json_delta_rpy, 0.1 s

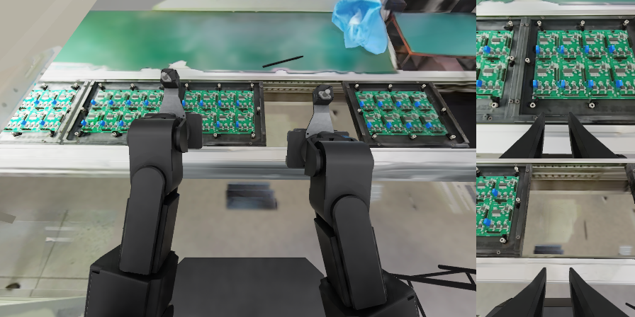R 479 -112 58, 70 0 -71, -1 -100 0, 25. L 520 143 58, 71 1 -71, 0 -100 -1, 25. Base. Camera 220 24 431, 50 0 -86, 0 -100 0

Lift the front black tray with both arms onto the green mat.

{"left": {"grip": 0.24}, "base": {"forward": 4.4, "left": 2.1, "turn_left": 0.0}}
